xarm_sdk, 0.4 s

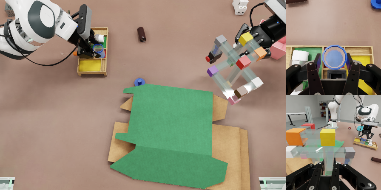R 431 -309 201, -41 80 -44, 89 46 1, 24. L 548 164 58, 1 -52 -85, -100 -2 0, 52. Camera 20 -6 834, 40 -1 -92, -1 -100 1
right.set_servo_cartesian([430.9, -308.5, 200.9, 178.1, -64.0, 119.4])
right.set_gripper_position(234)
left.set_servo_cartesian([548.3, 163.5, 58.3, -179.8, -31.6, -88.8])
left.set_gripper_position(499)

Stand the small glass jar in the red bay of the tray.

right.set_servo_cartesian([431.0, -308.3, 200.9, 178.2, -64.0, 119.3])
right.set_gripper_position(0)
left.set_servo_cartesian([548.7, 180.3, 126.5, -176.8, -30.0, -92.8])
left.set_gripper_position(497)
